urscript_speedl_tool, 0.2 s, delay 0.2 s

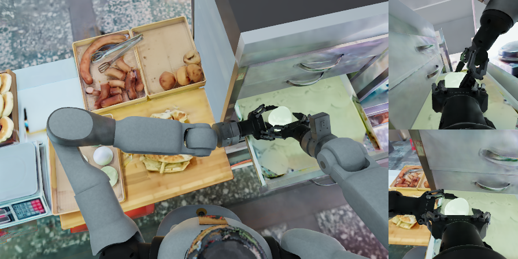R 278 848 318, -21 75 63, 95 0 32, 98. L 291 846 315, 92 22 31, 27 21 -94, 74. Camera 1241, 0 95 31, 100 0 0

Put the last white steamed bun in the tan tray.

speedl(in_tool([-0.004, 0.002, -0.063, 0.00, -0.01, 0.01]), a=5) # right
rq_move(9) # right
speedl(in_tool([0.000, 0.000, 0.000, 0.00, 0.00, 0.00]), a=5) # left
rq_move(72) # left
